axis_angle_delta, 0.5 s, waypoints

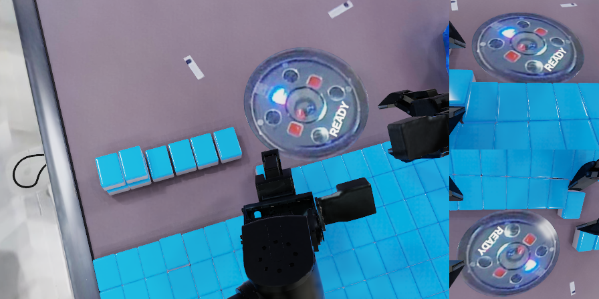R 407 -275 100, 37 34 -86, 92 0 39, 65. L 389 -81 52, 58 -19 -79, -81 -4 -59, 66. Camera 158 64 925, 32 -8 -94, -25 -97 0

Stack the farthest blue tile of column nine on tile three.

right position: 0.0 0.0 0.0; gripper: 6.6
left position: 0.6 0.9 -0.4; rotation: -0.16 0.99 -0.05 26.4; gripper: 6.6
